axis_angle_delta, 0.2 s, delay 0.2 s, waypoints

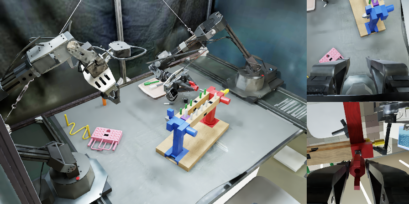R 31 -102 154, -98 -20 -5, 19 -97 14, 22. L -11 295 304, -3 -46 -89, -100 9 -1, 29. Camera -573 586 755, 63 -49 -60, -62 -79 0

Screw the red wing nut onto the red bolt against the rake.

right position: -0.1 -0.2 -0.2; rotation: -0.95 0.29 -0.14 0.6; gripper: 0.0
left position: 0.0 0.1 0.1; rotation: -0.73 0.47 0.50 0.1; gripper: 2.9
